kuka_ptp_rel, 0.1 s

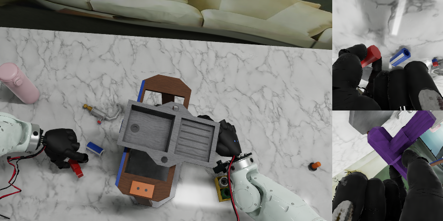R joints -48 -41 -2 -85 8 -15 -47, 472 -91 142, 13 99 0, -99 13 0, 21, tips 18 -134 185, 13 -161 183, -10 -138 116, 10 -132 107, 20 -121 92. L joints -5 -59 88 -69 27 -30 64, 357 269 52, -62 -20 -76, 56 -79 -25, 20, tips 1 138 191, 3 168 194, -10 135 108, 3 134 100, 19 124 93. Camera 168 -31 1122, 34 3 -94, 8 -100 0

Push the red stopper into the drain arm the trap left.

R: GRIP(0.0)
L: PTP_REL {A1 -0.50, A2 -0.31, A3 -0.07, A4 -1.00, A5 -4.17, A6 -2.67, A7 -2.71}
L: GRIP(0.0)
